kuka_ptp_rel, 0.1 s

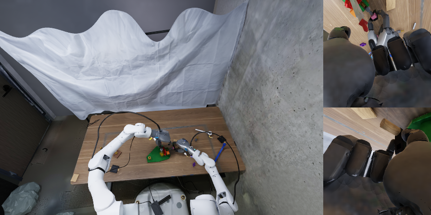R joints -59 -40 -8 -92 -48 32 2, 525 -148 71, 27 33 -91, -91 -23 -35, 15, tips -66 -153 217, -66 -176 218, -31 -144 124, -10 -148 121, 4 -150 111. L joints -11 33 62 -91 25 -45 -41, 466 -65 241, 7 1 -100, 36 -93 2, 43, tips -55 135 228, -53 188 229, -23 143 133, -4 147 129, 11 154 117. Camera -90 -40 1311, 67 -1 -75, -6 -100 -3

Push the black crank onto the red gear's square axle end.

R: PTP_REL {A1 -0.13, A2 0.08, A3 -0.02, A4 -0.32, A5 -0.03, A6 -0.27, A7 0.13}
R: GRIP(0.0)
L: GRIP(45.4)
